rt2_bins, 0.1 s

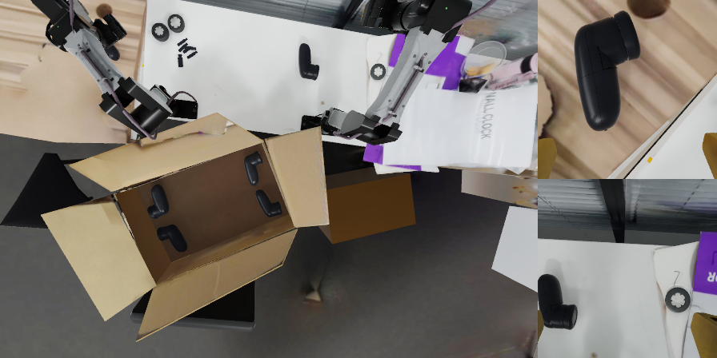R 274 -355 288, 45 1 -89, 0 -100 -1, 94. L 176 491 121, 31 27 -91, 66 -75 0, 94. Camera -115 -35 942, -13 -7 -99, 11 -99 6

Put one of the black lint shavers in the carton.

0 128 128 128 128 128 128 0 126 131 125 129 127 132 0
